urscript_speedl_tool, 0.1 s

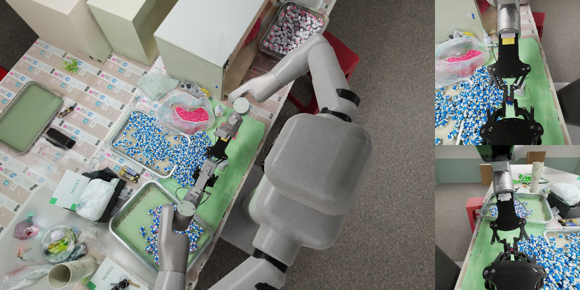R -25 1002 223, -47 31 -83, -87 0 50, 6. L -33 1019 205, 28 66 70, 89 8 -44, 17. Camera 1106, 0 96 29, 100 0 0

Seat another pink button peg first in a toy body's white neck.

speedl(in_tool([0.000, 0.000, 0.000, 0.00, 0.00, 0.00]), a=5) # right
rq_move(179) # right
speedl(in_tool([0.000, 0.000, 0.000, 0.00, 0.00, 0.00]), a=5) # left
rq_move(216) # left
